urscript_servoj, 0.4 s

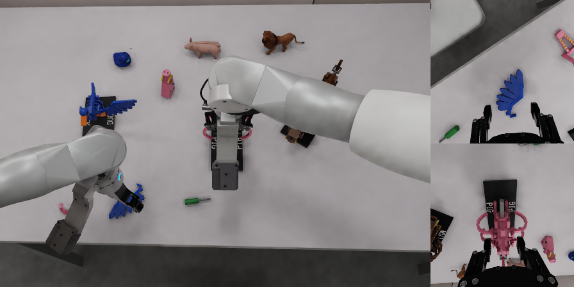R joints 110 12 -121 -79 -1 -24 58, 500 -33 152, 20 -1 -98, 4 100 0, 39. L joints -100 47 120 -101 35 -57 -50, 388 190 53, 3 2 -100, 52 85 4, 59. Camera 156 -5 848, 41 0 -91, -3 -100 -1
servoj([1.9150, 0.2093, -2.1191, -1.3859, -0.0126, -0.4234, 1.0060]) # right
rq_move(119) # right
servoj([-1.7382, 0.8228, 2.0914, -1.7557, 0.6102, -0.9962, -0.8661]) # left
rq_move(46) # left

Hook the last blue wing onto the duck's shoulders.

rq_move(118) # right
servoj([-1.6947, 0.8120, 2.0898, -1.7356, 0.6626, -0.9787, -0.8355]) # left
rq_move(45) # left
